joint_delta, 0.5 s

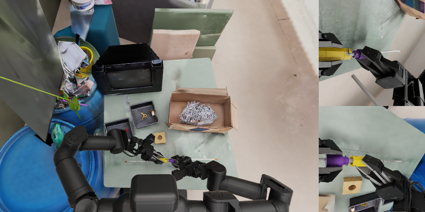R joints -23 -78 74 -147 9 32 16, 245 -114 89, 33 56 -76, 85 17 50, 26. L joints 101 142 53 -103 77 -1 -30, 249 -38 73, -35 -83 -44, -86 9 50, 26. Camera 76 -7 1314, 38 -1 -92, 2 -100 2

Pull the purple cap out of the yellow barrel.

R499478494503489480494474 L500500500501500501500474
